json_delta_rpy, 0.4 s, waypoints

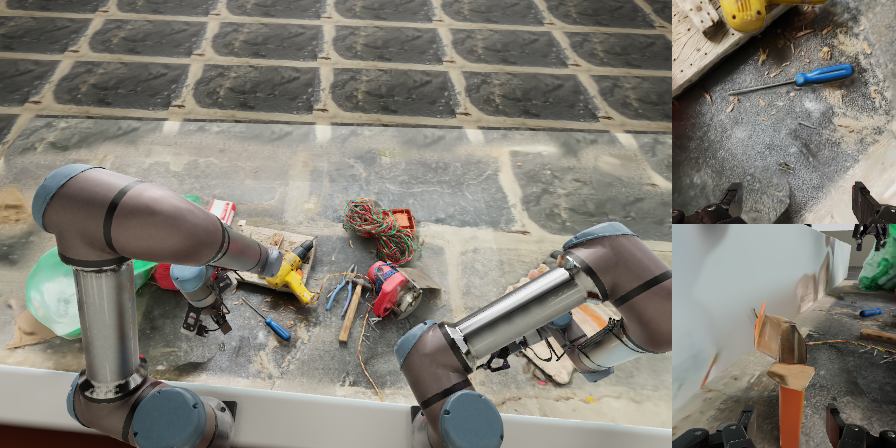R 246 -462 85, -31 86 -41, 94 34 0, 60. L 311 320 222, 0 0 -100, -77 -64 0, 87. Camera -93 -15 1308, 57 -1 -82, 1 -100 2

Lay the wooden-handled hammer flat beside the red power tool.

{"right": {"position": {"x": 1.6, "y": -4.9, "z": 6.4}, "rotation": {"roll": 0.1, "pitch": -0.2, "yaw": 0.0}}, "left": {"position": {"x": 0.2, "y": 0.2, "z": -0.3}, "rotation": {"roll": -0.1, "pitch": 0.1, "yaw": -0.3}, "grip": 1.00}}
